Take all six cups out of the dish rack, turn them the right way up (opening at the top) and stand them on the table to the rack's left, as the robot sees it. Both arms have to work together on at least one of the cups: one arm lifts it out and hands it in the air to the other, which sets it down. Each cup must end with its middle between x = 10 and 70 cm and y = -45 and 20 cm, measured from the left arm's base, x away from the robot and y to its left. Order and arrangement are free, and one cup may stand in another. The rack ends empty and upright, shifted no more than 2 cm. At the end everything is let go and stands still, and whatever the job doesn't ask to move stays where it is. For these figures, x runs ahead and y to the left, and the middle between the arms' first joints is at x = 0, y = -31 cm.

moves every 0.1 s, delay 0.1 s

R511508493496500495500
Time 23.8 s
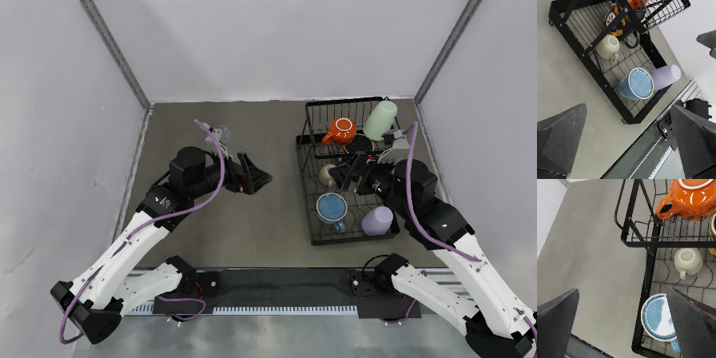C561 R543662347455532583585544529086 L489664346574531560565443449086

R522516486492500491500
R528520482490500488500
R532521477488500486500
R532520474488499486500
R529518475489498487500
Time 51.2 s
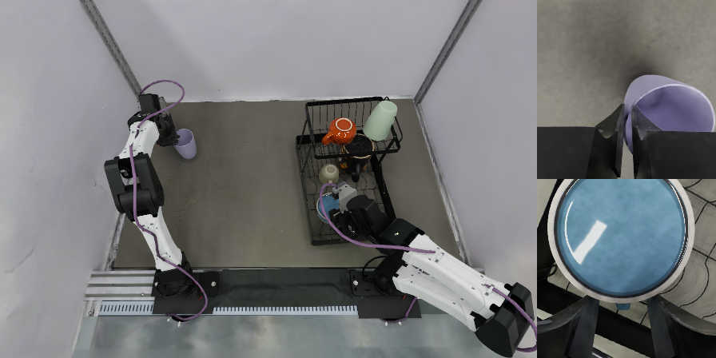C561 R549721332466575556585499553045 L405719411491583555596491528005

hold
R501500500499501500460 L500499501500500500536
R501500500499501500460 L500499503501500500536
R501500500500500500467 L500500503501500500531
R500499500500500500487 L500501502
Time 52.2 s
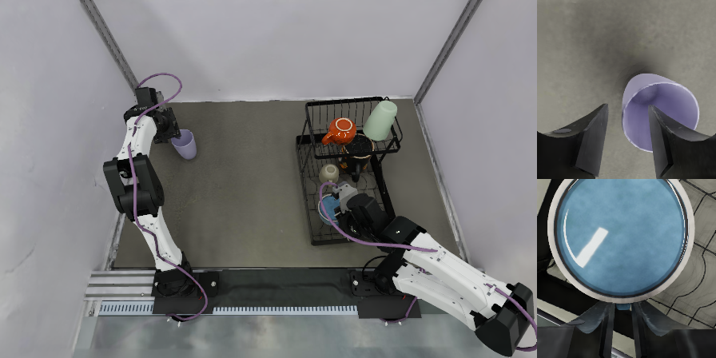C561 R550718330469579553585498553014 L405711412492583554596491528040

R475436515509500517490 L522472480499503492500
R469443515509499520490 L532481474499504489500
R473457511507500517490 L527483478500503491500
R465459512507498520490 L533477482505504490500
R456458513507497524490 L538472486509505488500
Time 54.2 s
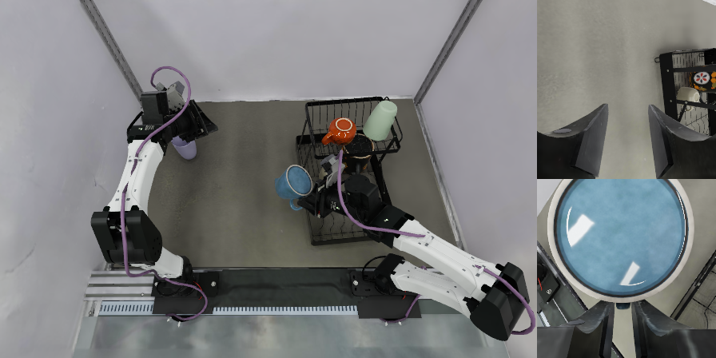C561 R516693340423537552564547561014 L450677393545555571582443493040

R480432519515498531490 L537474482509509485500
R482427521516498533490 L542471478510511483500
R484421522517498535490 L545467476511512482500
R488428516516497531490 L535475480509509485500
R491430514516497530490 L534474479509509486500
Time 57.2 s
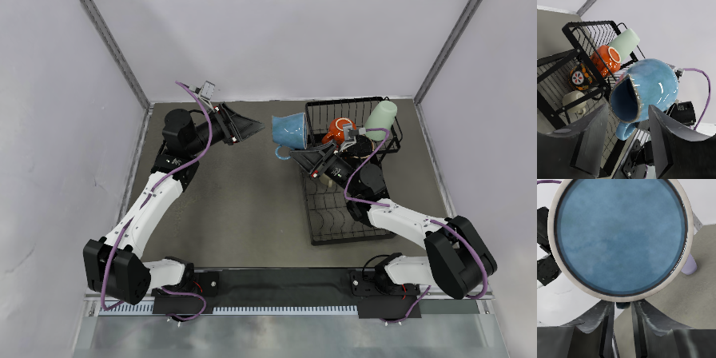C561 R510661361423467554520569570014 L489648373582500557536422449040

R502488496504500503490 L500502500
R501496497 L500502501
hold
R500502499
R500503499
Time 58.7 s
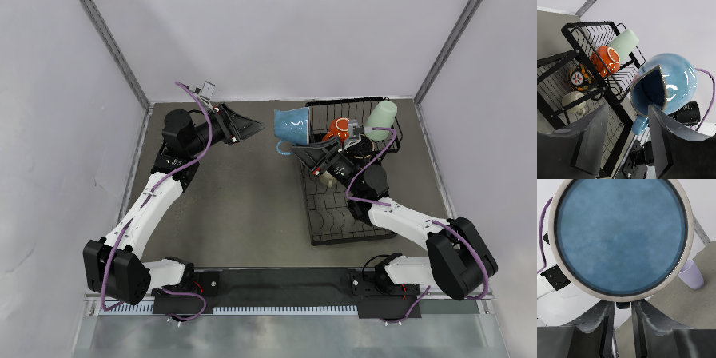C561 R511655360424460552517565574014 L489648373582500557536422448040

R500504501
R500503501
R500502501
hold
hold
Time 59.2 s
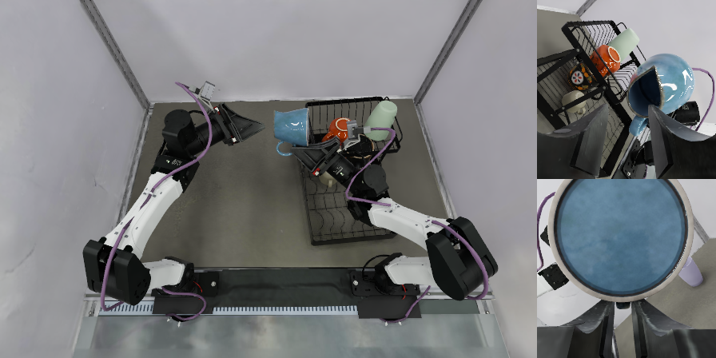C561 R511656360424462553517566573014 L489648373582500557536422449040

hold
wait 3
R497500497500498499490 L505503499499502501490
R493501493500496499490 L509507497499504502490
R490502490499495499490 L513510496498505502492
R488502488499494499490 L515510494499506502500
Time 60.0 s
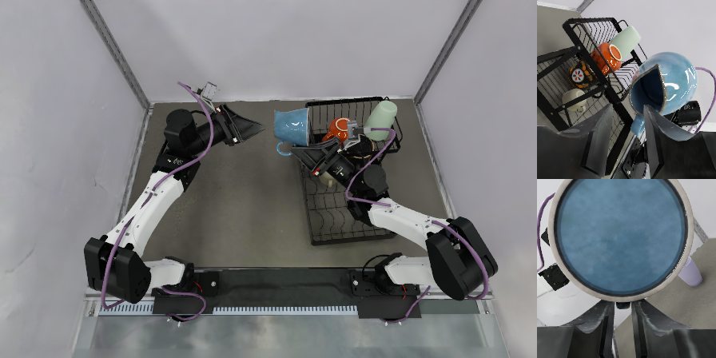C561 R510657360424462553518566573014 L490650373583502556536421450030

R490502489499495499490 L511505495501504502500
R491502491499495499490 L510503495501503501500
R493501492500496499490 L509502495501503501500
R492501491500496500490 L510503495500503501500
R492500491500496500490 L510502496
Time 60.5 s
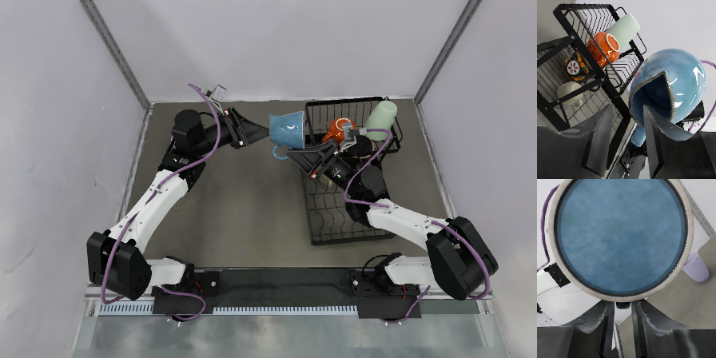C561 R508657358422462550515566573014 L494653371586504552534421449030

R493499492500496500490 L509501495500502500500
R494499493501497500490 L509499495500502500500
R495499495 L506498497
R496499495 L504498498
R497499496 L502498500
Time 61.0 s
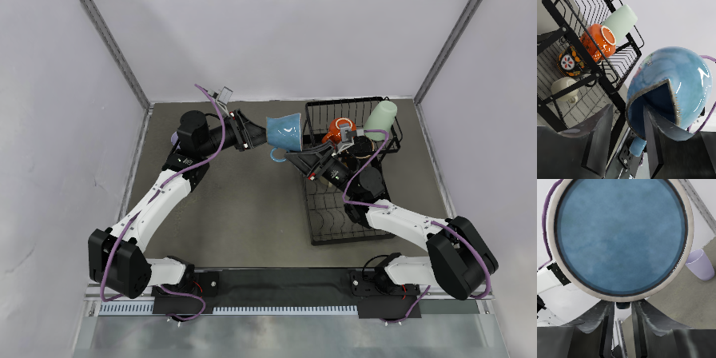C561 R506657356421462549514567573014 L497654370587505549533420449030

R497499497 L502497500
R497499497 L501497500
R497499497 L501497500
R497499497 L501497501
R498499497 L500497501
R499499498 L500497501
L500497501
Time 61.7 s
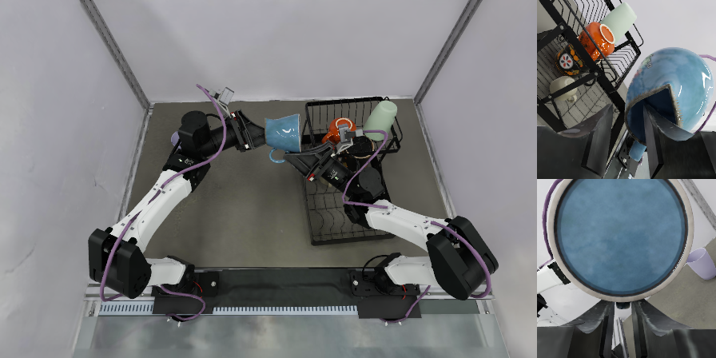C561 R506657355421462548513567574014 L497654369587505548533420449030

L500497501
L500497500
hold
hold
hold
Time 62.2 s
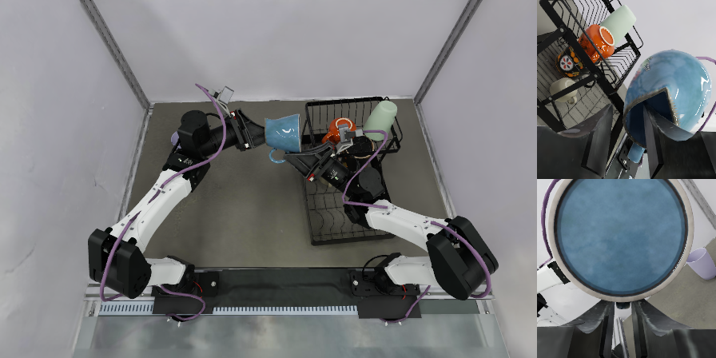C561 R506657355421462548513566574014 L497653369587505549533421449030

hold
hold
hold
L500500500500501500470
L500500500500500500470
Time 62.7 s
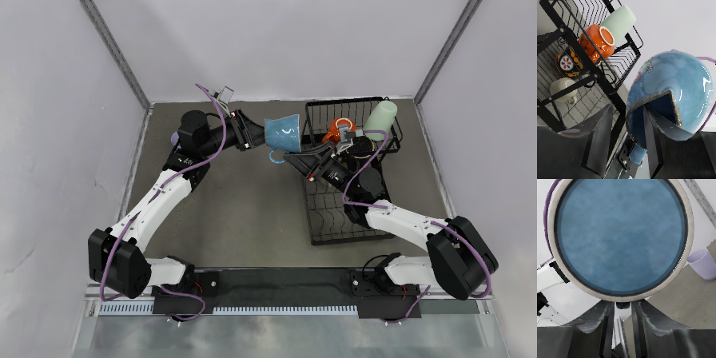C561 R506657355420462547512566574014 L497653369587505549533421449030

L500500500500500500481
L499500501500500499495
L500500500499500499495
L500500500499500499495
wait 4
R500501501500500499540
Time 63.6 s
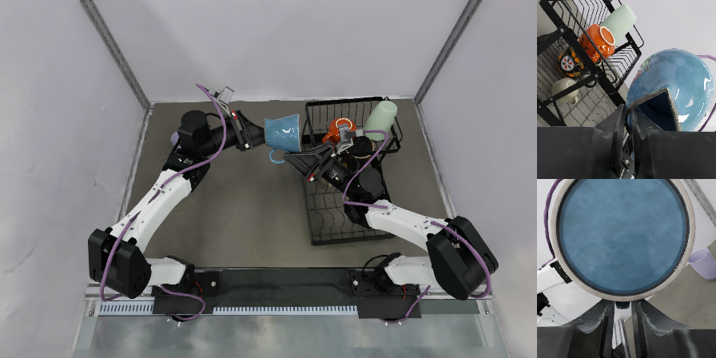C561 R506656355420462547512566574014 L497653369587505548533421448005

R500501501500500499540
R499502501499500499540
R497507502497500498535 L499497500
R497509503496500497531 L499495499504500500497
R498509503496500497521 L499495499504500500497
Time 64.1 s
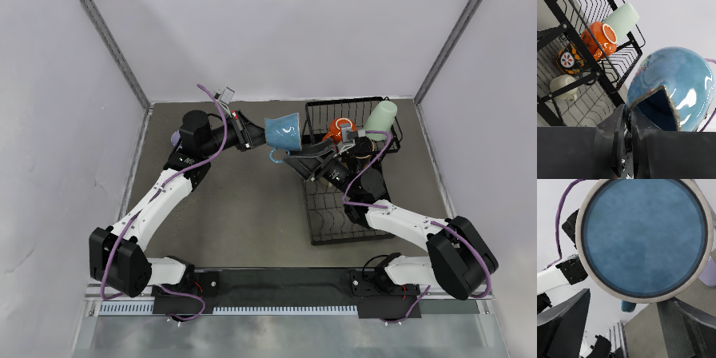C561 R506654354421458546511564576073 L498654370587507549533419452004

R498508503496500498500 L500495498504501500497
R498508503496500498500 L499495499504500500497
R499505502497500499500 L499495499504500500497
R499504501 L500495499504500499497
R510510494498500499500 L490490504504500500497
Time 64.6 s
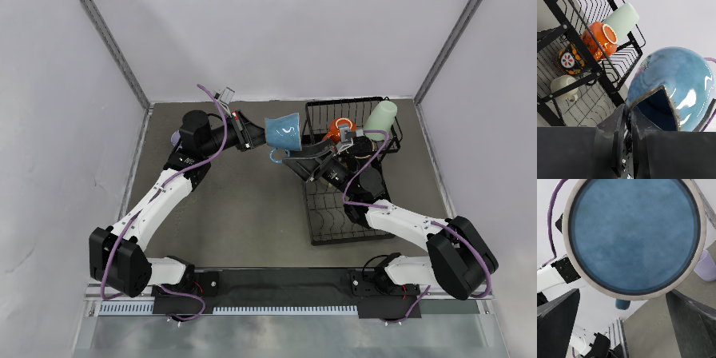C561 R506656355421461547512565575084 L498654370587506549533419451004

R521516487 L481485510504500501497
R532524480497500499500 L473481514503500502497
R529523480 L476479513503500502497
R521515490495500496500 L481488515503500508497
R513510500493501491500 L485506517502499514497
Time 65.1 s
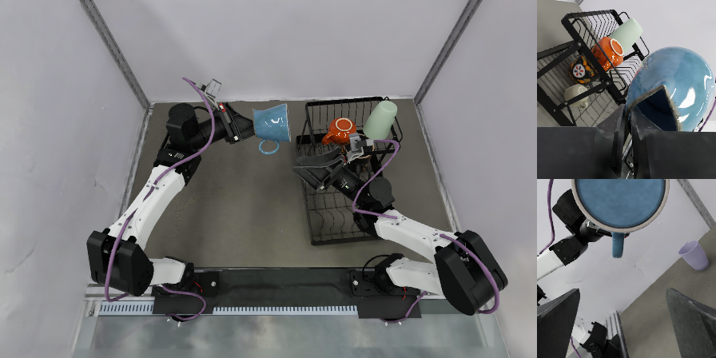C561 R513661352421464549515567573084 L490651374585505552536422448004

R510508510489505488500 L486524522499497519497
R507504516488508487500 L484536524497495522497
R503502518488508486500 L482541525495494524497
R503506521487510485500 L482540524496494525497
R505510521486510484500 L481537522497495525497
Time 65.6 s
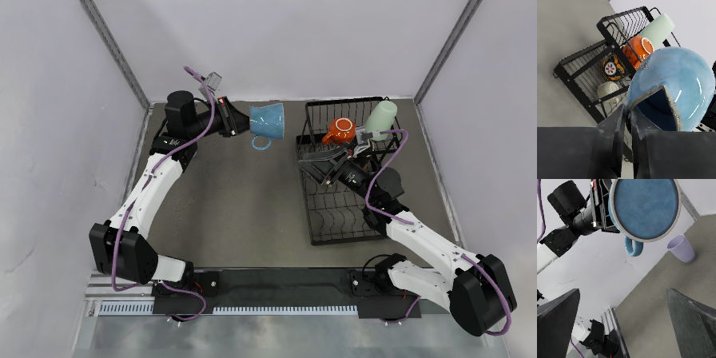C561 R516658354420476555526570567084 L485656382580520556553434447004

R506509520486511483500 L480536520497495525497
R508509518486511482500 L479535519497496525497
R509508517486511482500 L479535518497496525497
R512511516486512481500 L479534518497496525497
R512514516485512480500 L478533517497497525497
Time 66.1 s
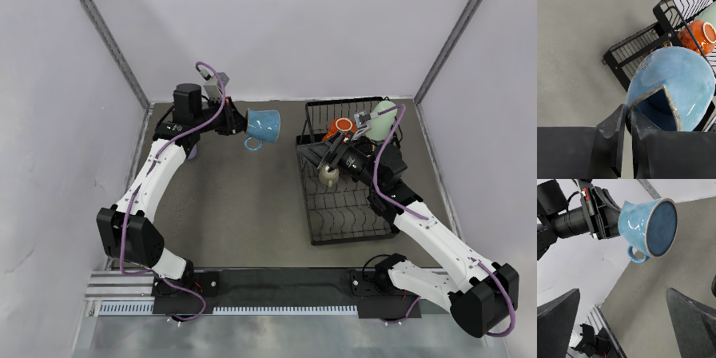C561 R518654360424497565544572554084 L479668390568541560573452451004

R514519517484512479500 L479531516496497525497
R515521516483512478500 L480530515496498525497
R519523515483512477500 L480529514496498525497
R522523515483512476500 L480529513496499525497
R525524515482513476500 L481528512496499525497
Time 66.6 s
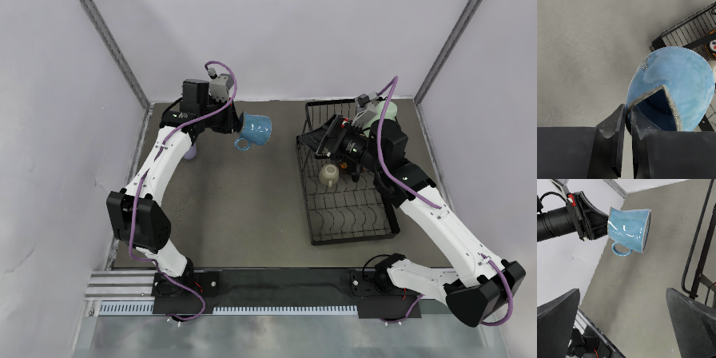C561 R522653365434520572563568539084 L472678397552558563585472456004

R527525515482513475500 L481528512495500525497
R529526514482513475500 L480527512495500525497
R531527513482513474500 L479526512495499525497
R533526513482514474500 L477526511495499525497
R534525512482514474500 L477525510495499525497
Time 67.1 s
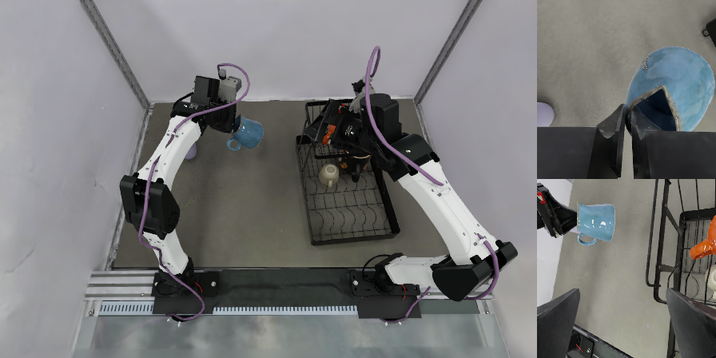C561 R529655371454550573583553517084 L464689405530573562591498458004

R535525511482513474500 L477525510494500526497
R536525510482513473500 L477525511494500526497
R538524510483513473500 L476527510493500527497
R538523511484513474500 L475529508493499527497
R539523511485514474500 L474530507492499528497
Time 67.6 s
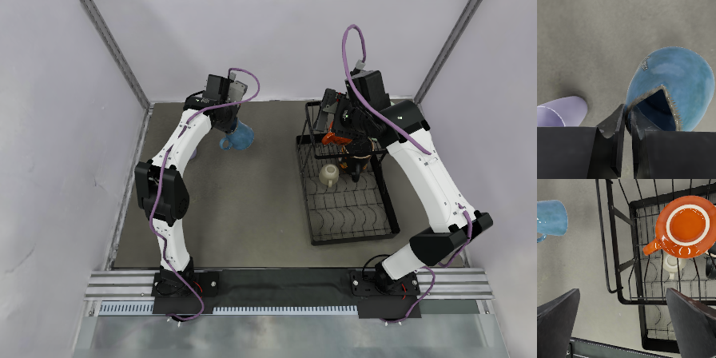C561 R536658376476569568595533500084 L458697411511579560589519459004

R539522511486513475500 L475529506492499527497
R532518506489511479500 L479520502493500522497
R526519506491508484500 L484518498494500516497
R520518505494506489500 L488515495495500511497
R516515508496505492500 L491515495495500509497
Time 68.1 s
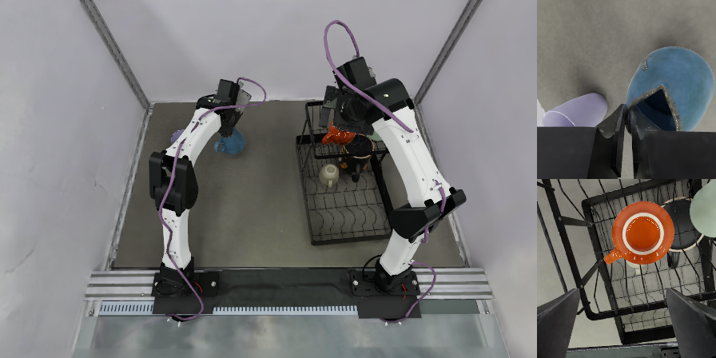C561 R544663381501580560598510486084 L452708415491583556583537458004

R512514511498505493500 L493519495495500508497
R510515511498504494500 L493524494494500508497
R508514511498504494500 L494526492493500507497
R508512511499503495500 L494525491493500507497
R508512512499504495500 L494524491493500507497
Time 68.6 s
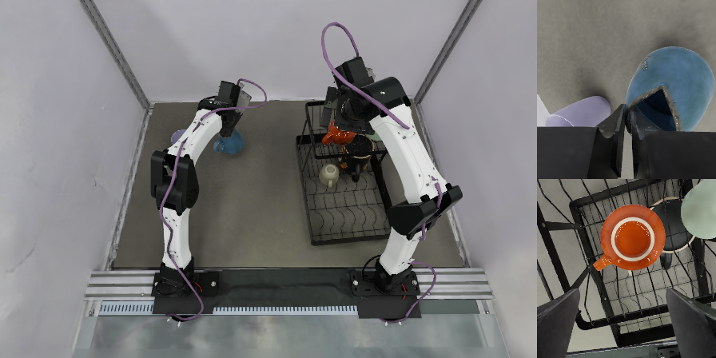C561 R547666382506582557598505483084 L451711417488582557582541459004

R508512512499503495500 L494522491493500507497
R507511512499503495500 L494521490493500507497
R507509510500503496500 L494519490493500506497
R506507509501503496500 L494517489493500506497
R506505508501503497500 L494515489493500506497
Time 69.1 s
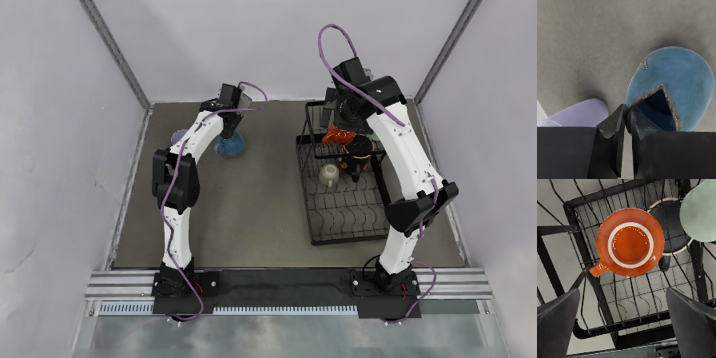C561 R547668384508583556598503482084 L451714417487582556581541459004

R506505508501503497500 L494514489493500506497
R506505507501503497500 L494514488493500506497
R505505507501502497500 L494514488493500506497
R503505505 L495513488493500506497
R501506503 L495511489494500505497
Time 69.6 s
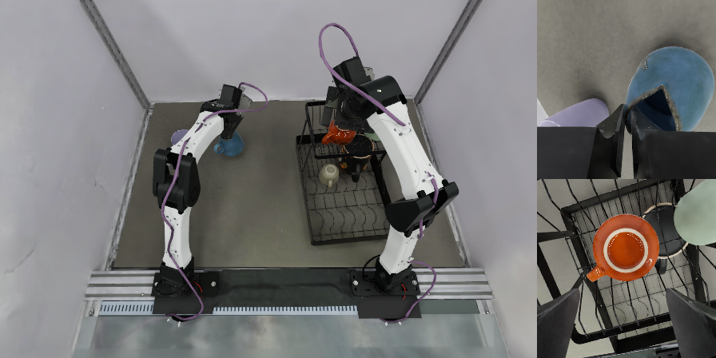C561 R549668385510581557598502480084 L450715417486582556581542459004

R500505501 L496507491495500503497
R500504500 L497502494497500502497
L498499498
L499498500
L500498501
